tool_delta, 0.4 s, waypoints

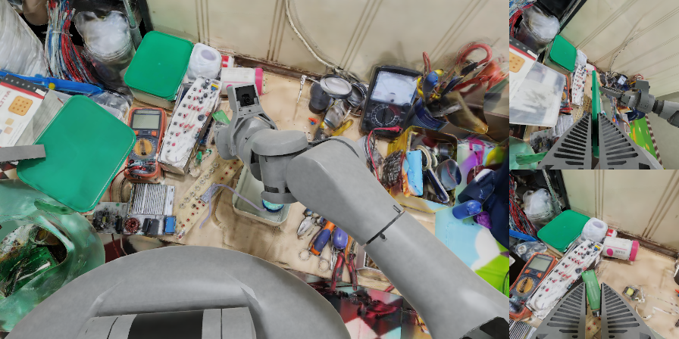R -9 696 359, -23 79 57, 96 7 29, 24. L -307 544 221, 75 53 39, 63 -75 -20, 9. Camera 835, 7 94 35, 100 -7 0

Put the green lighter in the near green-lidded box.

R443495474484495532496 L500500500500500500491
